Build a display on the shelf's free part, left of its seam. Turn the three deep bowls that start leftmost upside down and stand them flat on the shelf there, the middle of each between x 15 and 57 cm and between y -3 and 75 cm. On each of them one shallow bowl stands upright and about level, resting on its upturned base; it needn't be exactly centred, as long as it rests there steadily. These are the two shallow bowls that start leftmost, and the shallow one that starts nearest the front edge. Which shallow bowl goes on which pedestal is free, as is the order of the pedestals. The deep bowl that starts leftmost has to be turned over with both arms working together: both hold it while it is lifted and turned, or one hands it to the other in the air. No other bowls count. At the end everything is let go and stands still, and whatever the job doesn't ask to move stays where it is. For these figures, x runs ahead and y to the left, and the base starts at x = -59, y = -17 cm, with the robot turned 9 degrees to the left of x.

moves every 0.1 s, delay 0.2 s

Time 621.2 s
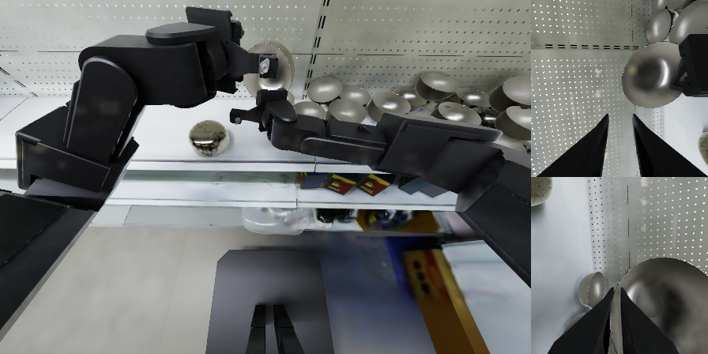C561 R498572356470516594507402519010e590556300 L491538344535519592495598482033e407564287

R499497501 L513502502
R499498500 L511502502
L510503502
L510503502
L510502501
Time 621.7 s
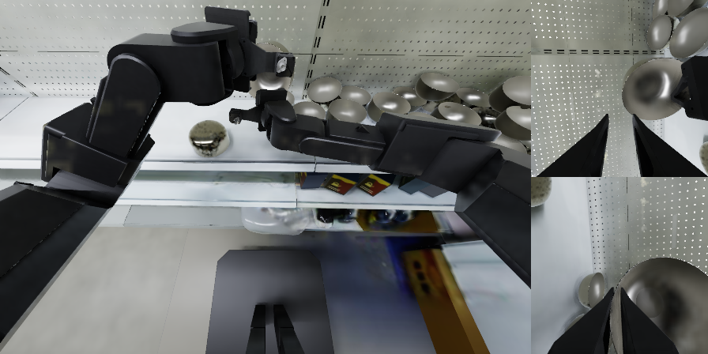C561 R498572356470516594507402519010e590556300 L496538345535519592495598481033e412565291

L510502501
L507502501
L504503501
L502502500
L501502500
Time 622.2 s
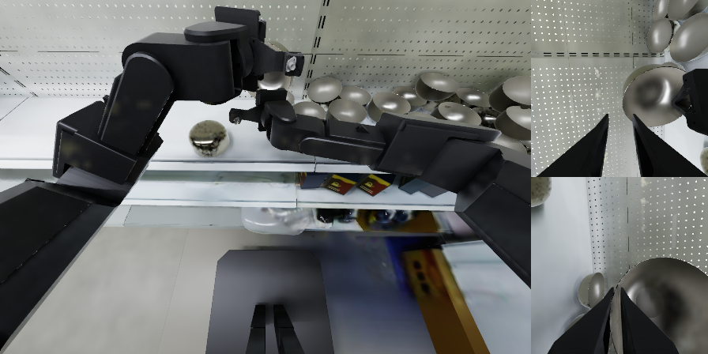C561 R498572356470516594507402519010e590556300 L499538346535519592495598481033e415565292

L502502500
L502502500
hold
hold
hold
hold
